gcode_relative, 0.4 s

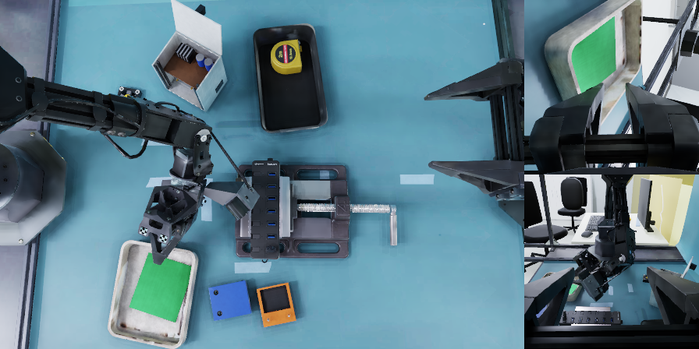R 2 -181 322, 0 100 3, 100 0 3, 70. L -114 184 70, -80 30 -53, -50 18 85, 19. Camera -152 4 806, 22 3 -98, 0 -100 -3

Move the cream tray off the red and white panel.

T2 G91 G1 X-0.8 Y0.0 Z-0.3 A0.0 B0.0 C0.0 S20.4
